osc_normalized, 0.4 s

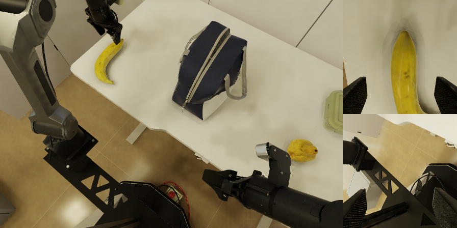R 143 -99 189, -6 71 -70, 43 -61 -66, 69. L 337 468 79, 0 -3 -100, 4 -100 3, 69. Camera 31 -55 657, 32 25 -91, 62 -78 0

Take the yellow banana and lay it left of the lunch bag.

[0.000, 0.000, 0.000, 0.000, 0.000, 0.000, -0.40, 0.002, -0.001, 0.069, -0.006, -0.049, 0.006, -0.39]
